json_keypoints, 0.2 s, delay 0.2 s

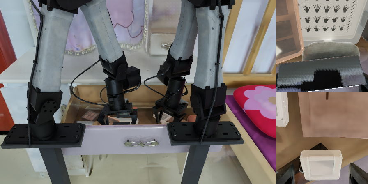R 145 -153 -100, -15 13 -98, -66 -75 0, 66. L 107 21 -87, -26 -12 -96, -4 -99 13, 89. Camera -411 -3 413, 84 -5 -55, -5 -100 3
{"right": {"points": [162.9, -168.7, 17.7, 173.5, -120.5, -99.9, 116.5, -185.2, -99.9]}, "left": {"points": [138.3, 35.6, 27.5, 105.0, -32.5, -80.2, 109.6, 75.2, -94.8]}}

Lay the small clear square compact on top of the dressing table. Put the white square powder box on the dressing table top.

{"right": {"points": [162.3, -168.4, 15.6, 173.4, -120.1, -102.0, 115.8, -185.2, -102.0]}, "left": {"points": [137.7, 34.5, 27.5, 104.6, -33.6, -80.2, 109.3, 73.4, -95.0]}}
